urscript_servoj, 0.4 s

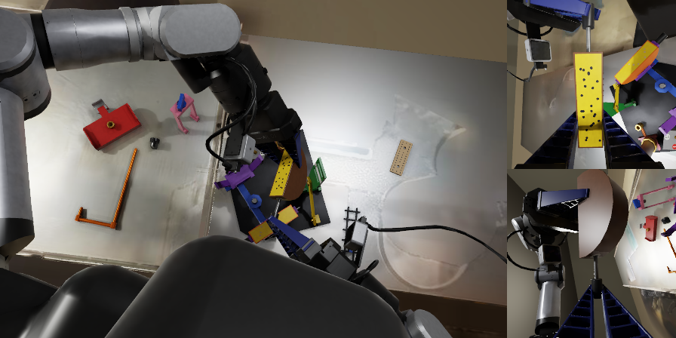R joints 10 -58 38 -129 17 -23 55, 219 -8 325, 45 89 -1, -21 9 -97, 13. L joints -86 55 -85 -85 -37 -60 59, 331 -2 301, -38 -64 -67, -18 76 -63, 30. Camera 140 -1 973, 23 9 -97, 35 -94 0
servoj([0.1760, -1.0199, 0.6709, -2.2493, 0.2988, -0.4069, 0.9540]) # right
rq_move(224) # right
servoj([-1.5042, 0.9640, -1.4832, -1.4750, -0.6420, -1.0534, 1.0259]) # left
rq_move(181) # left

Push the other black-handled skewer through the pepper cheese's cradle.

servoj([0.2057, -1.0273, 0.6633, -2.2658, 0.3024, -0.4148, 0.9396]) # right
rq_move(255) # right
servoj([-1.5009, 0.9475, -1.4786, -1.4311, -0.6367, -1.0732, 1.0453]) # left
rq_move(254) # left
